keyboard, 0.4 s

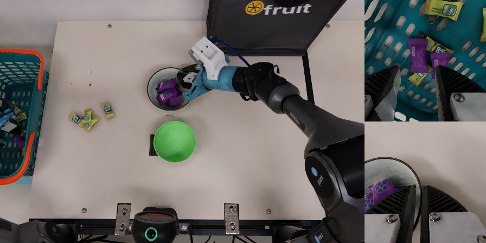R -1 645 320, -65 65 39, 63 18 76, 7. L -549 776 171, 0 100 0, 78 0 62, 41. Camera 847, -1 96 27, 100 1 0

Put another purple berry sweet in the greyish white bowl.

R> x7 L> d19 f15 w13 q3 x1
